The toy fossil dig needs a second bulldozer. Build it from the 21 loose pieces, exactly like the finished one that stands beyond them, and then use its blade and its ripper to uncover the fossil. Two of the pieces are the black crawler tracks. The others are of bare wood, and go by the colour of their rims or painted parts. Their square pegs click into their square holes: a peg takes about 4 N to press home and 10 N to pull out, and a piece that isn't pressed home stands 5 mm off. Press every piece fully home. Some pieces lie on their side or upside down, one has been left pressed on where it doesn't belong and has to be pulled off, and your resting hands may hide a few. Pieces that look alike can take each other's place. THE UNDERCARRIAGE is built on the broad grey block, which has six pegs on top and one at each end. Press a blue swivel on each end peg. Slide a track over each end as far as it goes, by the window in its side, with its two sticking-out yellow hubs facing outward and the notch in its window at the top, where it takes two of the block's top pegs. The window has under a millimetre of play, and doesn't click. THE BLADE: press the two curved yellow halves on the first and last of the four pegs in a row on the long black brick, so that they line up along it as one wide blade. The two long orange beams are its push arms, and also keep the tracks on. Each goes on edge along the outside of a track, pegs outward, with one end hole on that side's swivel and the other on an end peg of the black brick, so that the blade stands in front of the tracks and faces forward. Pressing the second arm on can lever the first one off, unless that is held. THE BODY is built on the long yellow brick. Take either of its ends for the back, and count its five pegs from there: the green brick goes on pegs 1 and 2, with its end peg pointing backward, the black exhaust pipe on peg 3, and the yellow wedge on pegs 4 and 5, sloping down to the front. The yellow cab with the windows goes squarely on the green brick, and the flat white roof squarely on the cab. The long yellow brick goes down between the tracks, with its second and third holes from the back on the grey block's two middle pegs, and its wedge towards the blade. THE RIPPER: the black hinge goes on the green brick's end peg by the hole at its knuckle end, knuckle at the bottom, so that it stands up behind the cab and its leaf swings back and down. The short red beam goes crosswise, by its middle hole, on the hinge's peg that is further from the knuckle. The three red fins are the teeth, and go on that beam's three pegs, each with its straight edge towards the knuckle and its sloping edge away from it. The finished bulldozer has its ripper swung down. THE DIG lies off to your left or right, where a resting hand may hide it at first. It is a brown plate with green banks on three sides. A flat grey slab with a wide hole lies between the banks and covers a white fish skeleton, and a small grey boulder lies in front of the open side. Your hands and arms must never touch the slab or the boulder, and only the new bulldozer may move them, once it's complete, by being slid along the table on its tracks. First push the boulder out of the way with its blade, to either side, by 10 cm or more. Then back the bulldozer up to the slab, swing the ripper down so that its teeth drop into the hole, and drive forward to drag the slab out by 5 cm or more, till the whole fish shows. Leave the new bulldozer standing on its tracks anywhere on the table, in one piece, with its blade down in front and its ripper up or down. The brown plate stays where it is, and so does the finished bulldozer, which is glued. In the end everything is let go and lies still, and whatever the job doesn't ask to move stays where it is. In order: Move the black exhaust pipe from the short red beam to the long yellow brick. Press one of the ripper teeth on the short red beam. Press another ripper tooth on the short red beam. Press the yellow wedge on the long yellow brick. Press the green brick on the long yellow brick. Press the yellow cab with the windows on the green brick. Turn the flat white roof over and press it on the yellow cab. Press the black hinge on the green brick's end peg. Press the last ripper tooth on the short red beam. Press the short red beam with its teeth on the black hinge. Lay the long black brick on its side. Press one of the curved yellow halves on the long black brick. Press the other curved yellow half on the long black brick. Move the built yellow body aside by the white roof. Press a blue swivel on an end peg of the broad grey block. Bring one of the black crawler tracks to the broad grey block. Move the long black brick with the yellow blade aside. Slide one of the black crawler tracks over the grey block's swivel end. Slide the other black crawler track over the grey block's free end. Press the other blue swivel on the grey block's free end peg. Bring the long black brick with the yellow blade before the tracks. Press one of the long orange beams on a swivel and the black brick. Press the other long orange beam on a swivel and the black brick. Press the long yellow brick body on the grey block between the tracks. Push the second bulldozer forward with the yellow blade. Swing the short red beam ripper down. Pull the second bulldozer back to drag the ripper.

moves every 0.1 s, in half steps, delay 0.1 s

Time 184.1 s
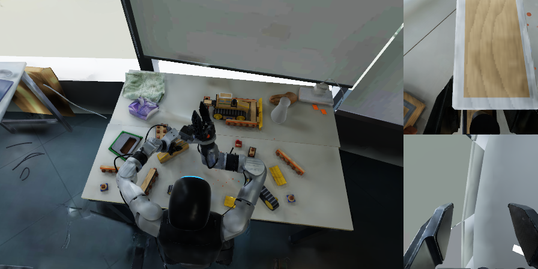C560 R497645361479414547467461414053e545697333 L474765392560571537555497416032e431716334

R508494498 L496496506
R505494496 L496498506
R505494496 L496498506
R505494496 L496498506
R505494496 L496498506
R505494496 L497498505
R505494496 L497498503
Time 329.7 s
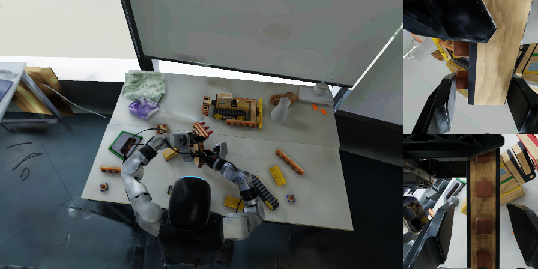C560 R498745375429523567562566542051e552747307 L499741387561566544421557524043e437710337

R486504509
R490504507
R492502507
R491500505
R492500502
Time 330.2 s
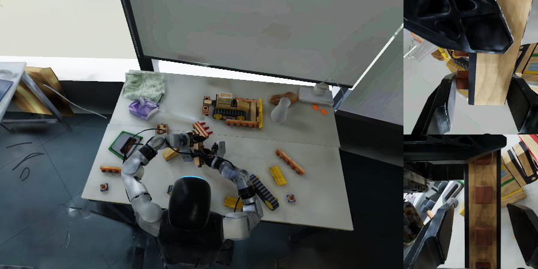C560 R496746377430524567562566542051e551747309 L499741387561566544421557524043e437710337

R494500502502500499460
R496500501502500499460
R496500501500500500462
R496500501500500500469
R496500501500500500469
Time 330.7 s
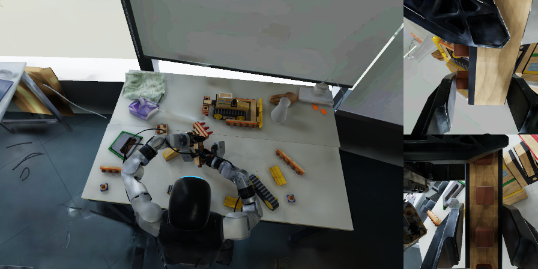C560 R496746377429523567562566542031e551747309 L499741387561566544421557524043e437710337

R496500501500500500469
hold
hold
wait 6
L502500499499500498521
L502500499499500498521
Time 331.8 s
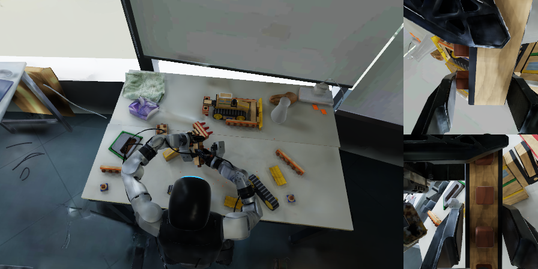C560 R495746377429523567562566542031e551747309 L499741387561566544421556524044e437710337

L502500499500502500519
hold
L496502501
L494502502
L495502504
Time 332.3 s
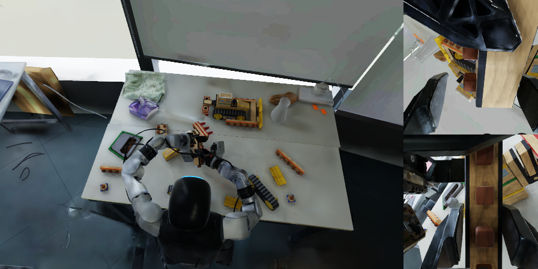C560 R495746377430524567562566542031e550747309 L500741386562566543422558525063e437710338

L495500504
L493502504
L487486498
L479472492
L473460488
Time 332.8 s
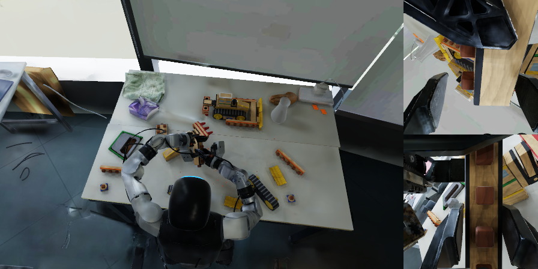C560 R495746377430523567562566542031e551747309 L499740386562566543422557525063e437710337

L478456484
R507502502494502487490 L484472490
R516506505490506474490 L492488494
R532510507485506465490 L495498497
R542514507483506466490 L494498500
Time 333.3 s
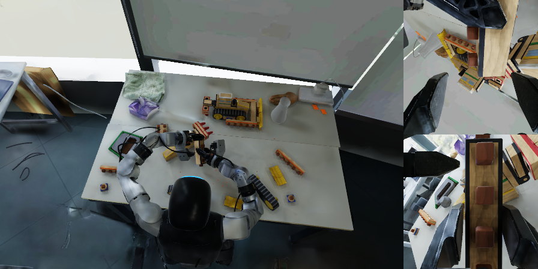C560 R497746378434533568570561539031e552745311 L496734384562566543422557525063e434707336

R561522514480506464490 L494498502
R571528519478508465490 L494500502
R578530521479508467490 L494500502
R578532521479506469490 L494500502
R561530514484504478490e503480516 L494500502
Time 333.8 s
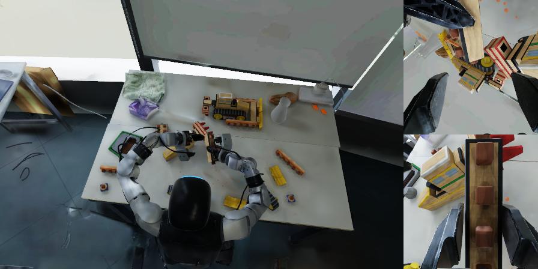C560 R511750382449557565585543529031e557736317 L496734384562566543422557525063e434707336

R561530514484504478490e499484515 L494500502
R567532518486506475490 L494500502
R567526520490508474490
R567534518487508473490
R564536517486506471490
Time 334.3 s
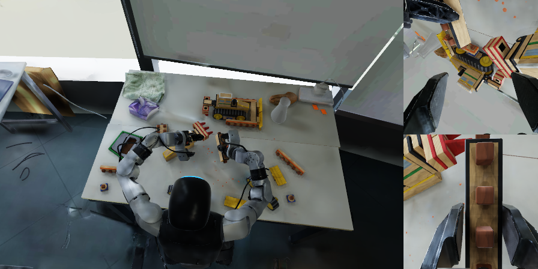C560 R523755385461569561592531523031e557731320 L495734384561566543422557525063e433707336

R559532515488508475490
R552534511488508476490
R543532509489506478490
R541528510491506478490
R534524508492504482490
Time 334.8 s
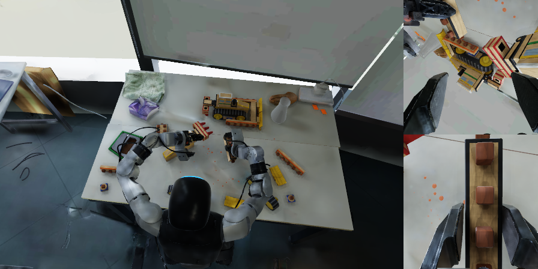C560 R534762388477580555597516518031e557726324 L495734384561566543421557525063e433706336

R525522505493504483490
R518518505493504485490
R514516504493504485490
R516514505495504485490
R516516503495504485490
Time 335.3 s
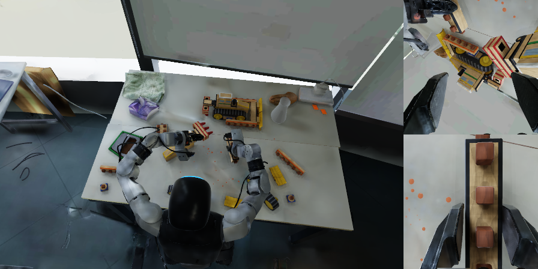C560 R537767389486585550598507516031e555724326 L495734384561566543421557525063e433706336

R516516505495506485490
R514510504496504489490
R512502505499504492490e499488504
R511498503
R506496504
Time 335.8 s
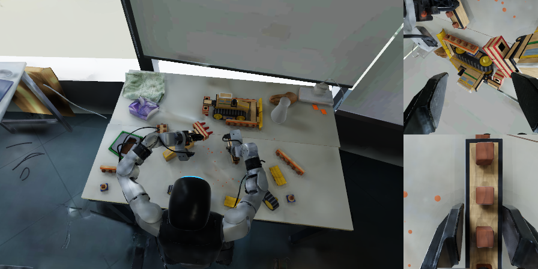C560 R539770389493588548599500514031e553724327 L495734384561566543421557525063e433706336

R501496504
R504494505
R504494505
R504494505
R504494505
R506494504
R504494505
R504494505
R506494504
R504494505
R507500508
R510506511
R510512511
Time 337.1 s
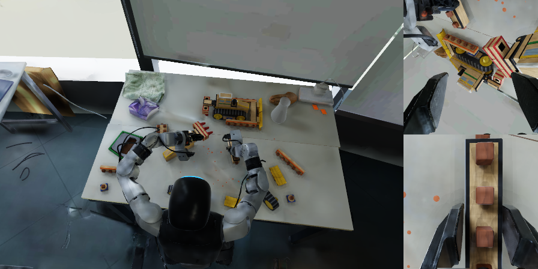C560 R539770389493588548599501514031e553723327 L495734384561566543421557525063e433706336

R509514510
R506512506
R508512504
R509510501
R508506504
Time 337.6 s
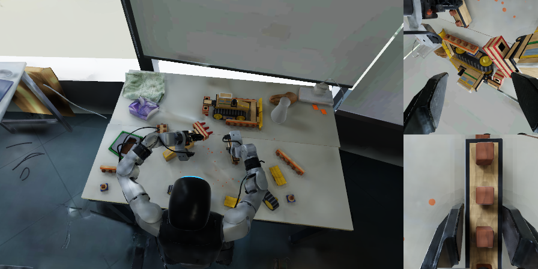C560 R539773390493587548599501514031e552724328 L495734384561566543421557525063e433706336

R509504501500502500521
R509504501499502498521
R508502499499502498518
R511502501
R509500501
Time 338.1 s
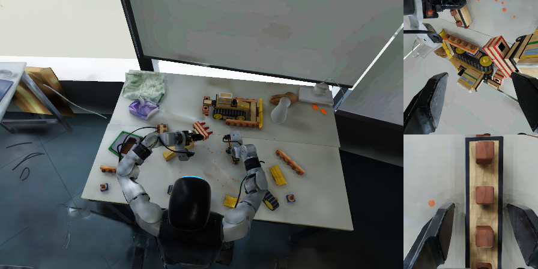C560 R539774390492587548599502514051e552724328 L495734384561566543421557525063e433706336

R509500501
R509498501
R509498501
R509498501
R507478502
R509458501
R503444501
R499440503
R522440476511496503500
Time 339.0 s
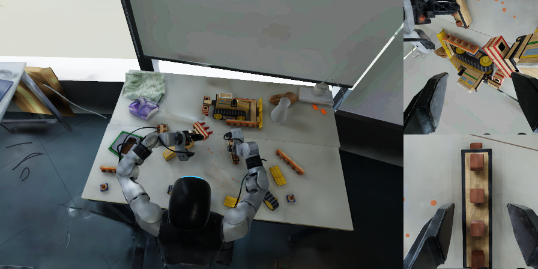C560 R540767390493587549599500513051e554722327 L495734384561566543421557525063e433706336

R548438453523494505500
R557448444527492506514
R538456450525488507514
R538466456521490508508
R545472456519494507500
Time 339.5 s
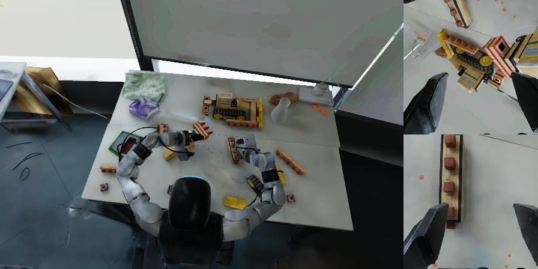C560 R552760379491581558599500516064e567721313 L495734384561566543421557525063e433706336

R549476457519496507500
R554478459520496504500e531462414
R557478463522496503500e524454417
R558478465522496503500
R557478467522496503500
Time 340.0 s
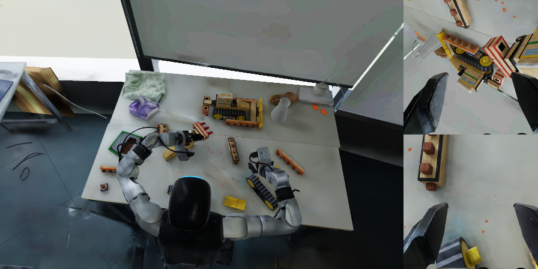C560 R564760365486576563598503519065e575715294 L495734384561566543421557525063e433706336

R560474470525496500500
R563472473527496500500
R567472474527496500500
R574474476527496498500
R573484472522498497500
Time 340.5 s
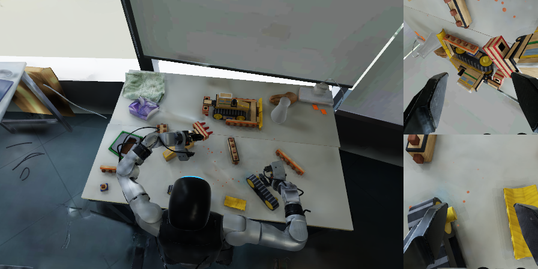C560 R575761354480568570597505523065e575711280 L495734384561566543421557525063e433706336

R568494470518498496500
R558500471513500496500
R543502478507502496500
R537508484508500498500
R534510489510500499500
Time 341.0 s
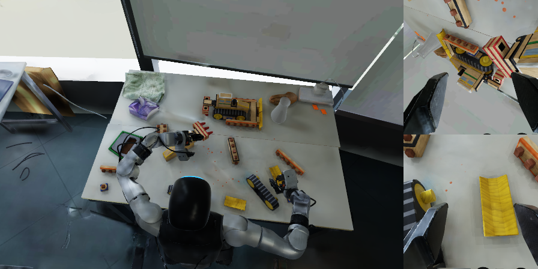C560 R584760350477559577596503526065e574715275 L495734384561566543421557525063e433706336

R536518486510500499500
R531520484
R529518484503500497500
R527516485504502499500
R527516485506502498500
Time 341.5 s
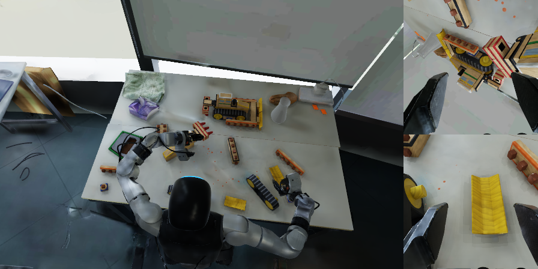C560 R588762349475552581596501529065e574721276 L495734384561566543421557525063e433706336

R527516485504502499500
R523512486
R518510486
R513508487
R511506490
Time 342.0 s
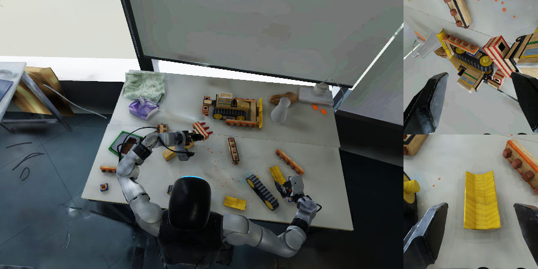C560 R590763348474549583595501530065e573724277 L495734384561566543421557525063e433706336

R511506490
R511506490
R511506490
R511506490
R511506490
R511506490
R510504493
R507500496
R504500499
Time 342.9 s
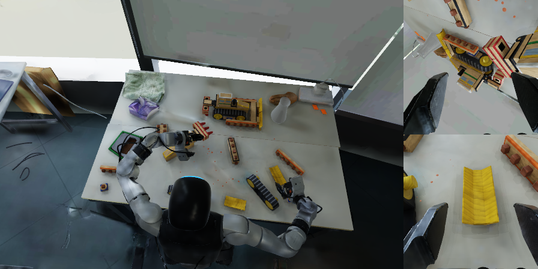C560 R591764347475550583596501528065e573724277 L495734384561566543421557525063e433706336

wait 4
R495506516499496498500
R488512533499492498500
R486520534497492499500
R489528518494498500500
R490528516494500502500
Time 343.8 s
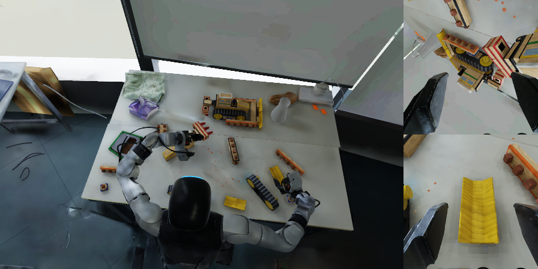C560 R590765353473549583595499532065e573726282 L495734384561566543421557525063e433706336

R488526523
R490522522
R492522515
R494516508
R496512506
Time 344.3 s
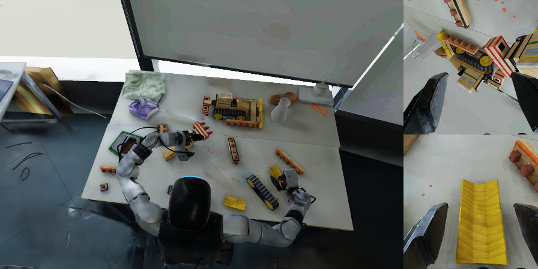C560 R588768357472550582595500532065e572729286 L495734384561566543421557525063e433706336

R497508503
R497506503
R496504501498500501460
R496502501498500501460
R496500501498498501460
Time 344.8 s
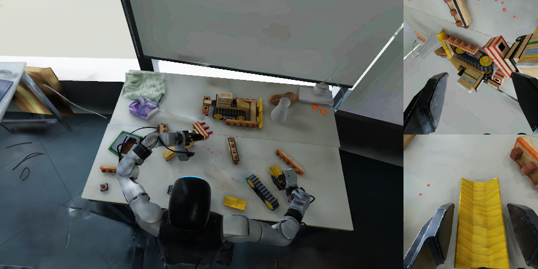C560 R588770358473551582595500532048e572730287 L495734384561566543421557525063e433706336

R496500501498498501460
R496502501500498500460
R498500501500500500460
hold
hold
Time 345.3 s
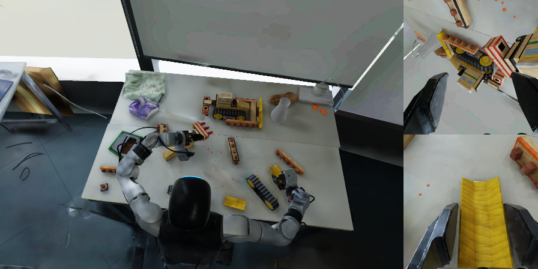C560 R588770358473551582595500532044e572730287 L495734384561566543421557525063e433706336

hold
hold
R496486499
R498470501
R481440519501504502490
R465414541504510501490
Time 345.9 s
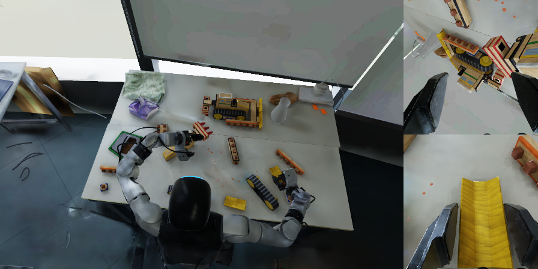C560 R587768357473553581595500531044e573727285 L495734384561566543421557525063e433706336

R446420553505508503490
R439434559505506503490
R448452553503506503490
R450460552503506501490
R447468551501508502490
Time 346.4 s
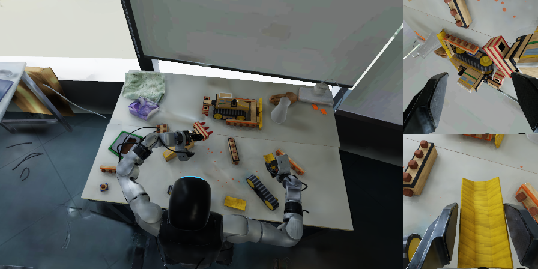C560 R577754368478551583597500526044e575721286 L495734384561566543421557525063e433706336

R448474548501506502490
R446482547499506503490
R444484549498506501490
R446486547
R446494547498506501490
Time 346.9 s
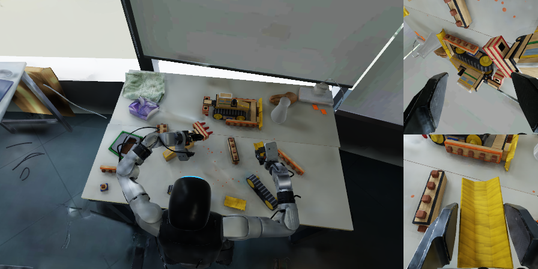C560 R565748380481551584598500522044e574722295 L495734384561566543421557525063e433706336

R448498548498506501490
R450498546498506501490
R468498531
R478508524500506500490
R482510523502506499490
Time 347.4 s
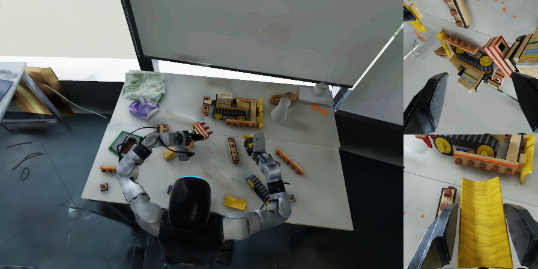C560 R556748388484552584598500518044e570725305 L495734384561566543421557525063e433706336

R479508526
R486502523504506499490
R490500520504504499490
R489496518
R490494520506504498490
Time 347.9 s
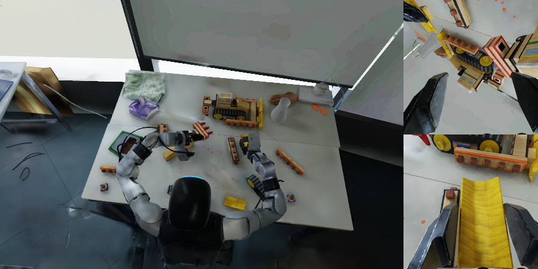C560 R552752391486553583599502515044e567728308 L495734384561566543421557525063e433706336

R488494521506504498490
R487494519506502498490
R492490515
R494488513
R495484512506500500490
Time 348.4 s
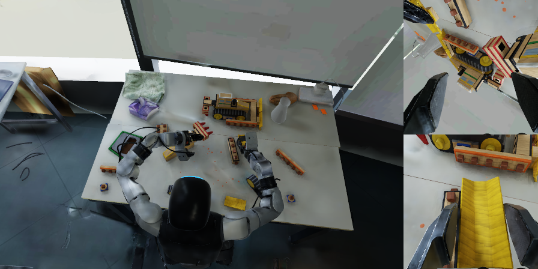C560 R550754393488554584599501514044e566730310 L495734384561566543421557525064e433706336

R495484512506500500490
R497484509506500500490
R495482510506500500490
R495482510506500500490
R495484510506500500490
R493482511506498500490
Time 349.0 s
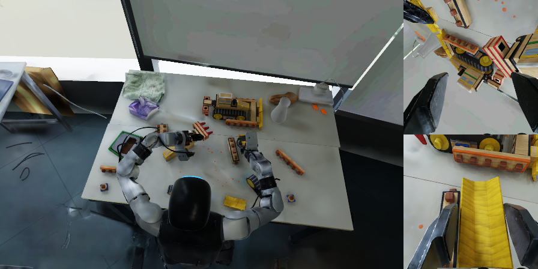C560 R551754393489554584599501513044e566730310 L495734384561566543421557525064e433706336

R493482511506498500490
R495482510506498500490
R495484510
R497484509
R497484509
R497484509
R497484509
R473486528
R456488539506500500490
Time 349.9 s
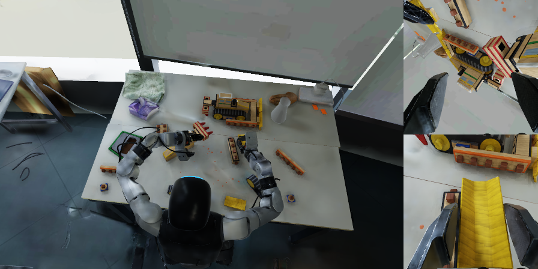C560 R550754393488553584599501513044e565730311 L495734384561566543421557525064e433706336

R449492544
R461496536
R473494528
R478494524
R480494523
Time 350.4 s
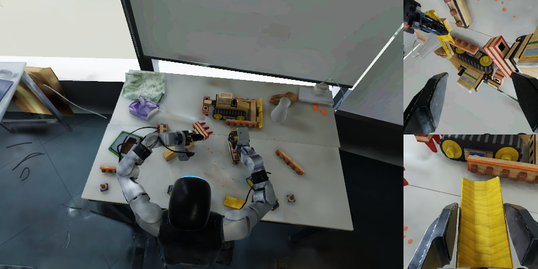C560 R542755399488553584599502513043e560731317 L495734384561566543421557525064e433706336

R476492523506498498490
R480490521506498498490
R479490519506498498490
R480490521506498498490
R479488519508498498490
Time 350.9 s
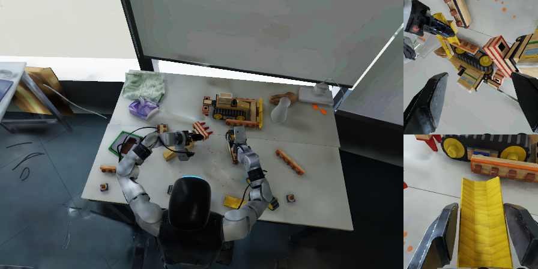C560 R539757402489554584599501513043e557732320 L495734384561566543421557525064e433706336

R483486518508498498490
R485484513506498498490
R489484512506498500490
R489482510506498500490
R489482510506498500490
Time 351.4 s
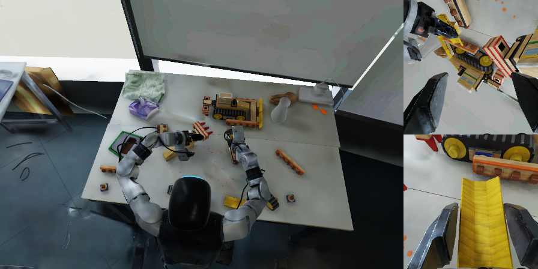C560 R538758403489553584599501512043e556732321 L495734384561566543421557525064e433706336

R489484510506498498490
R489484510506498498490
R490482509506498498490
R490482509506498500490
R490482509506498500490
R490480509506498500490
R490482509506498500490
R490482509506498500490
R490482509506498500490
R490482507506498498490
R490482509506498498490
R490484507
R490484507
R491486505
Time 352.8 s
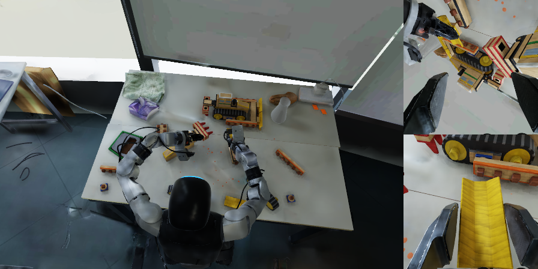C560 R538758404489553584599501512043e555732321 L495734384561566543421557525064e433706336

R491486505
R491486505
R491486505
R492486507
R493488504
R493490504
R495492504
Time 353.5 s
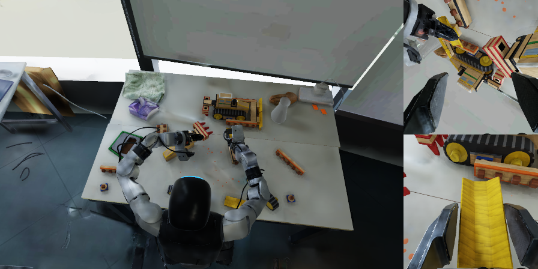C560 R537757404489552585599500513043e555732321 L495734384561566543421557525064e433706336

R493492504
R493492504
R493492504
R495492504
R495492504
R495494504
R497494503
R497494503
R496496501
R499496503
R497496503
R496496501
R499496503
R497496503
R496496501
R499496503
R492502502491498490490
R488508502479498481490
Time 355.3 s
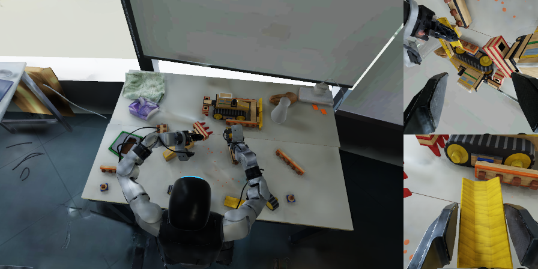C560 R537756405489552585599499513043e555731322 L495734384561566543421557525064e433706336

R489516499476500476490
R495522497476500476490
R499520496484500484490
R504516499493500492490
R503512497
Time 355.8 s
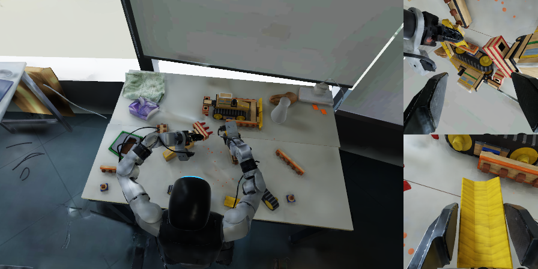C560 R534758405496564577598489515043e551727327 L495734384561566543421557525064e433706336

R499510498
R503506497
R505502496
R509502495
R513502494
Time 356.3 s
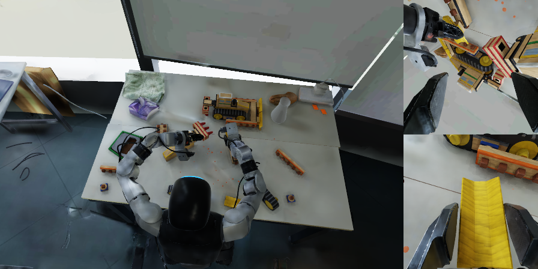C560 R536760404496564577598488515043e552728326 L495734384561566543421557525064e433706336

R510502491510500505490
R508502491523500512490
R503498495523500524490
R501498497516498531490
R498500501507498521490
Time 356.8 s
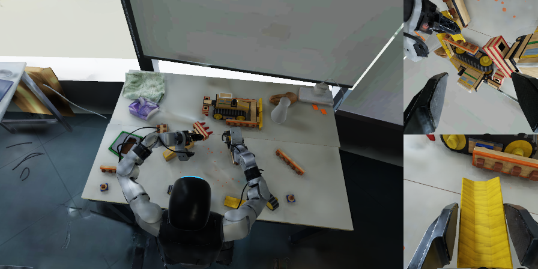C560 R538761402491555583599495514043e555732321 L495734384561566543421557525064e433706336

R494500502501500510490
R494502502
R494502500
R496502499
R496502499
